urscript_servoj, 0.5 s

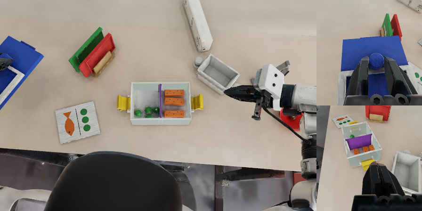R joints -46 -67 35 28 50 -5 78, 307 -153 125, 11 87 -48, 99 -13 1, 0. L joints -13 84 15 29 -44 33 -69, 289 357 162, 71 -42 -57, -46 -88 9, 20. Camera 76 -27 682, 30 5 -95, 17 -99 0
servoj([-0.7949, -1.1672, 0.6188, 0.4823, 0.8810, -0.0815, 1.3613]) # right
rq_move(255) # right
servoj([-0.2246, 1.4736, 0.2558, 0.5008, -0.7608, 0.5684, -1.2125]) # left
rq_move(191) # left

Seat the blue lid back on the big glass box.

servoj([-0.1996, 1.6148, 0.5458, 0.3224, -0.9555, 1.0319, -1.1255]) # left
rq_move(255) # left
